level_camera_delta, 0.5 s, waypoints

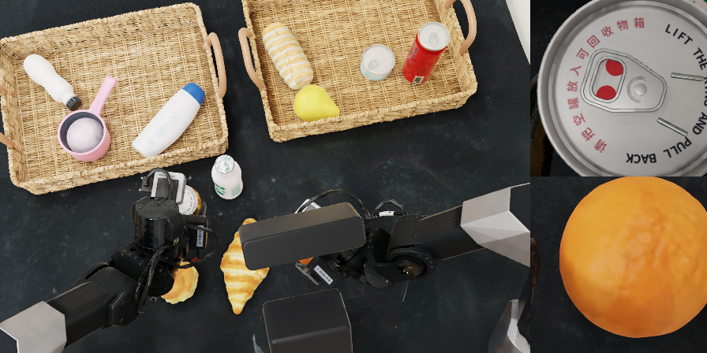R 91 1082 201, -36 88 32, 65 -1 76, 93. L -133 1022 252, 9 71 70, 99 0 -12, 64. Camera 1142, 0 96 28, 100 0 0

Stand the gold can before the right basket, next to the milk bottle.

R536391568505514506501 L582500482500497500459
